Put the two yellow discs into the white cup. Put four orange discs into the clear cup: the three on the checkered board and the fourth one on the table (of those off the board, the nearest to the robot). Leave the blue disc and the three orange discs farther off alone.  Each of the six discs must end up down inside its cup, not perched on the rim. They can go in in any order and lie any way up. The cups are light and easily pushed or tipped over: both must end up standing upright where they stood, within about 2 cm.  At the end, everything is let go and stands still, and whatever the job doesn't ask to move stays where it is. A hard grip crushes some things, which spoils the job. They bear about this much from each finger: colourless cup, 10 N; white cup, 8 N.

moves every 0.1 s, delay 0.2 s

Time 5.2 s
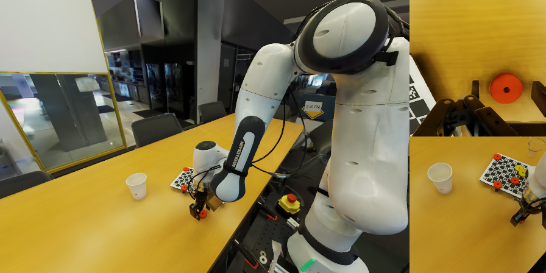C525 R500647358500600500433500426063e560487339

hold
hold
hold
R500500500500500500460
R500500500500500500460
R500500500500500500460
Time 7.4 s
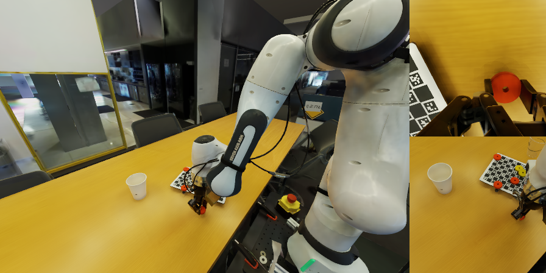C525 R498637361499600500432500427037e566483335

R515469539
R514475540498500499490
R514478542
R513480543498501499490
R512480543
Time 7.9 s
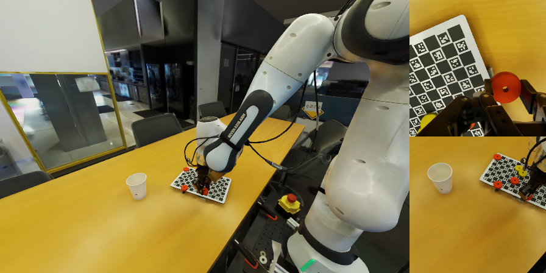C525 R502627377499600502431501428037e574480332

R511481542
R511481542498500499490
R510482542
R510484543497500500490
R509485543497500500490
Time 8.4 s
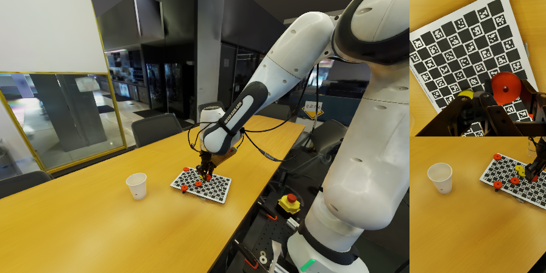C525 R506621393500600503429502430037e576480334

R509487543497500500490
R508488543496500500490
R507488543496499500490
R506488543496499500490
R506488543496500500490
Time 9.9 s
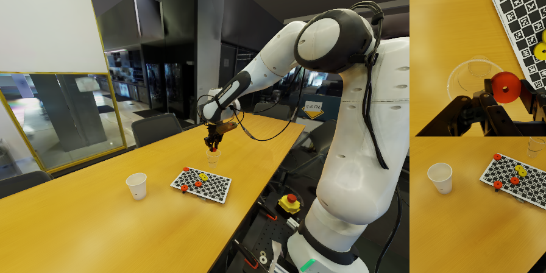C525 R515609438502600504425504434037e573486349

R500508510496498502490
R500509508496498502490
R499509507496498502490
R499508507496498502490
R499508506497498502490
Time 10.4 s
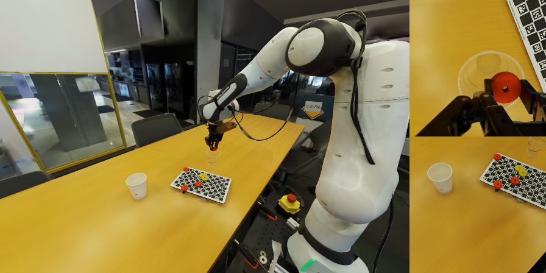C525 R516612443502600503425504434037e571488353

R499508506497498502490
R499507506497498503490
R498504505497498503490
R498502504497499503490
R497501503498499503490
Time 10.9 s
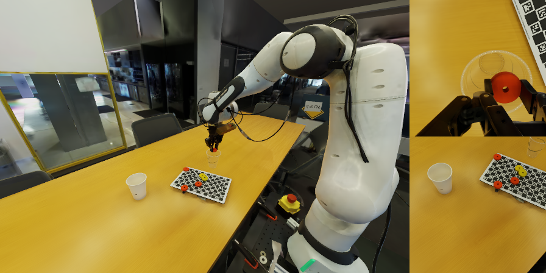C525 R516615445503600502425503433037e570490355

R497500501498498503490
R497500501498498503490
R498500501498498503490
R498500501498499502490
hold
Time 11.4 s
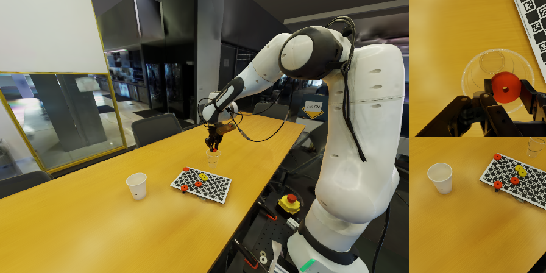C525 R516615445502600501426502433037e570490356

hold
R498500498
R499500498
R500499498
R501499498
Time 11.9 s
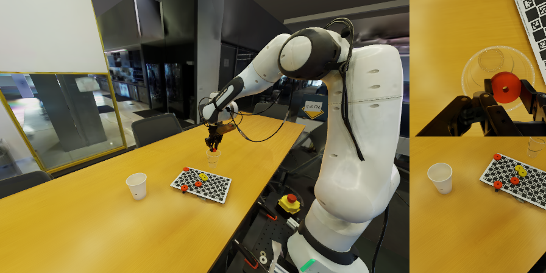C525 R515616446500600501426500433037e570490357

R501499499
hold
R501500502
R501501505
R500504507
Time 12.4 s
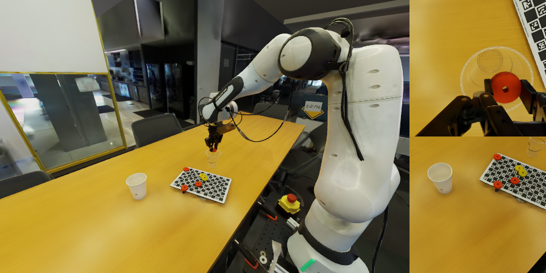C525 R515615445500600500426500432037e570491357

R499507509
R499510507
R498512506
R498516505
R497519506
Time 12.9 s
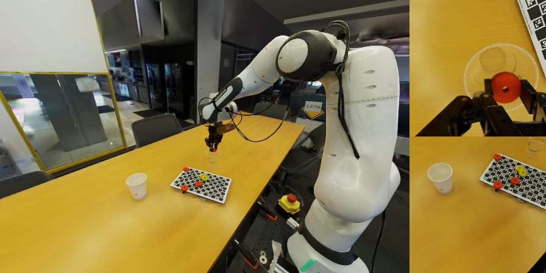C525 R516617447501600499426500433037e569492359

R498521505
R498521504
R499519503
R499516502
R499513502
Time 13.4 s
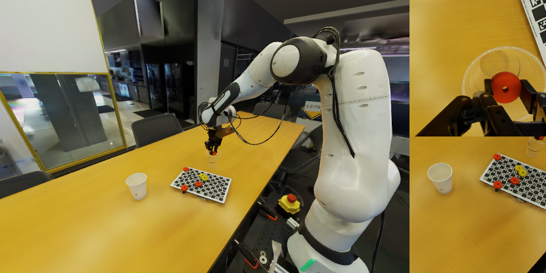C525 R515623447501600498426500433037e567494361

R500512501
R500511500
R501511500
R501509499
R501507499
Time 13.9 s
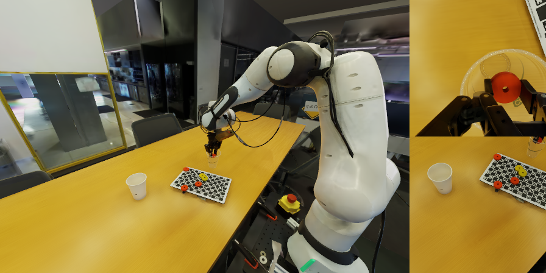C525 R515628447501600498426500433037e566496363

R501505499
R501503500
R501502500
R501502499
R502500499
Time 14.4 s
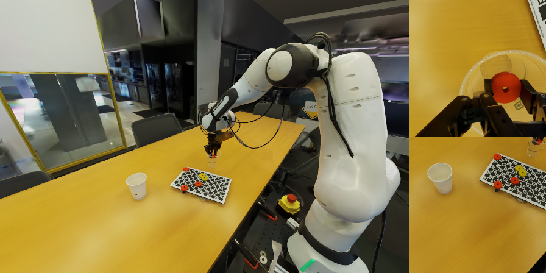C525 R515629447501600499426500433037e566497364

R502499499
R501498499
R501497499
R501497499
R501497499
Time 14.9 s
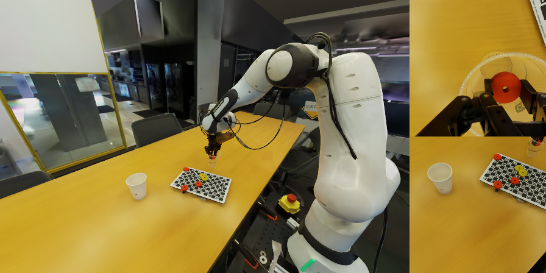C525 R515630447500600500426500433037e566496364

R501497499
R501498499
hold
hold
hold
hold
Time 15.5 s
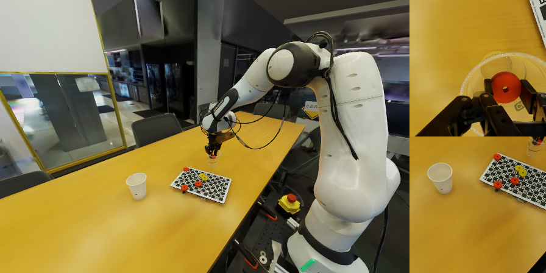C525 R516629447500600500426500433037e566496363

hold
R500500500500500500514
R500500500500500500506
R500500500500500500506
hold
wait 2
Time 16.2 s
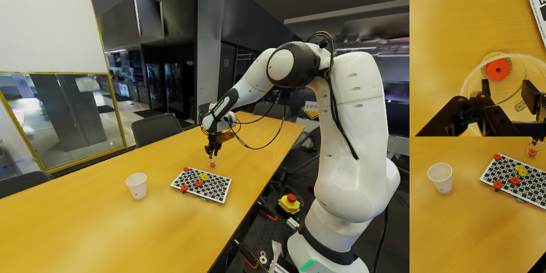C525 R516629447500600500426500433043e566496363

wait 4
R500488500
R500476500
R497460498
R493448496
R482453492498500500500
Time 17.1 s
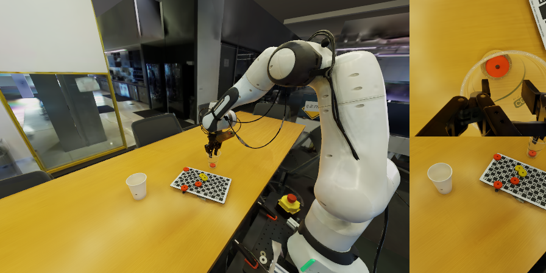C525 R515625447500600501426500433043e567494361

R471462488
R461479486497501501500
R455493484496502501500
R453504485496502500540
R452510487496503500540
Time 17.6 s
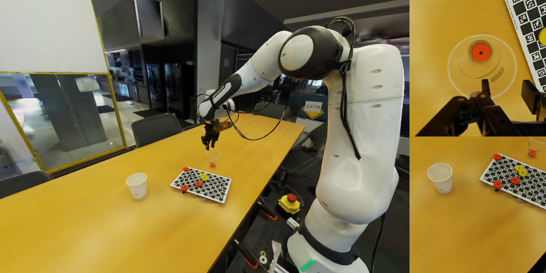C525 R508612444499600500428499431043e568490356

R451516489497503500540
R451520491497503500531
R452524491496503500522
R452526492496503500512
R454530494496503501500
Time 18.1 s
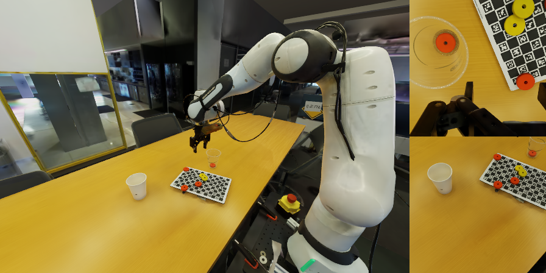C525 R491614436499600498428497430086e562494357

R456534494496504501500
R462540496497504501500
R465544498497504501500
R472546502498503501500
R477545504498503501500
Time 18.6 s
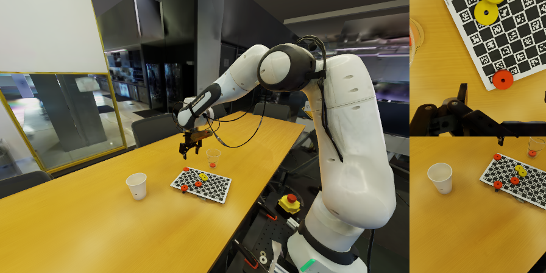C525 R480623431499600494428495430088e555499360

R482540506498504502500
R485528507499504502500
R486523507499504502500
R488520506500503502500
R488519506500503502500
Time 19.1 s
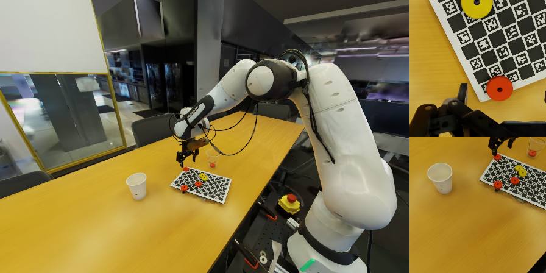C525 R476636430499600493428494431088e550507364

R489519505499503502500
R490519504499503501500
R490518505499503501500
R489518505500503502500
R489518505500503502500
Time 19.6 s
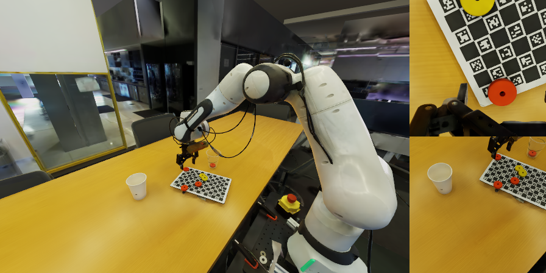C525 R476640430499600492428494431088e549509366

R490515505500503502500
R490512504500503501500
R490509504500503501500
R490508504500503501500
R491508505500503501500
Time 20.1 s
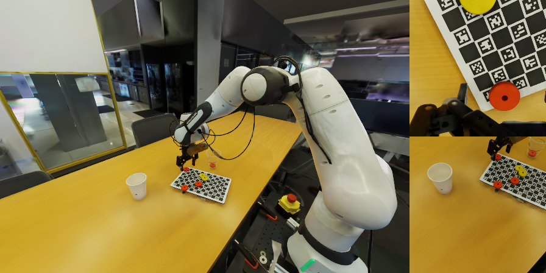C525 R476643430499600493428494431088e548511367

R491508505499503501500
R492508504499503501500
R494506503
R496503501
R499500501
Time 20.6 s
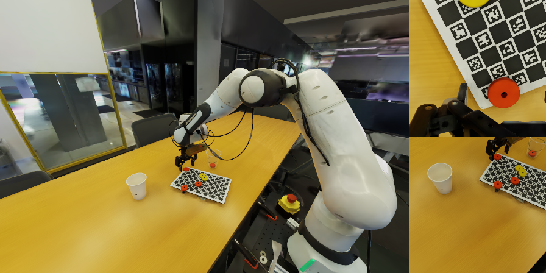C525 R474644431498600493427494432088e547512367

R501498500
R502497500
R502498499
R502498498
R502498498
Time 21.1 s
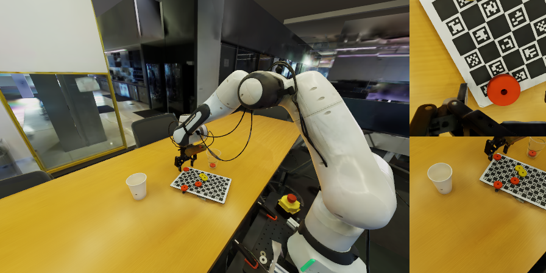C525 R473645432497600492426493433088e547513368

R502498497
R502498498
R502498498
R502498498
R502498498
R502499498
R502498498
R502498498
R502499499
R502499499
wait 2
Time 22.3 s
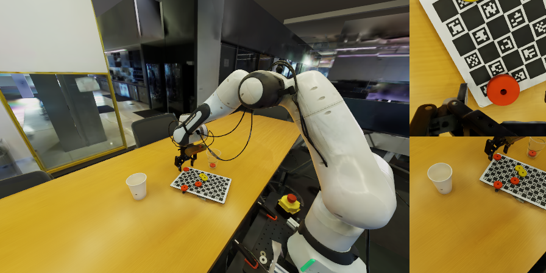C525 R473644432497600492426493433088e547513368

hold
hold
hold
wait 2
R500500501501500500460
R500500501501500500460
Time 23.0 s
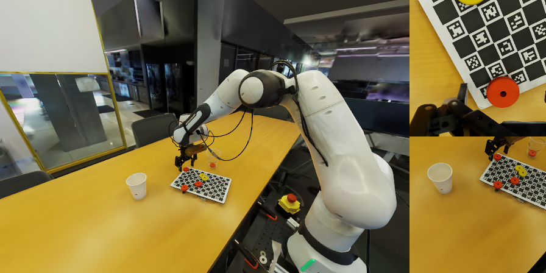C525 R473644431498600492426493433088e547513368

R500501501501500500460
R500501501501500500460
R500501501501500500460
R499501501501500500460
R499500501501500500460
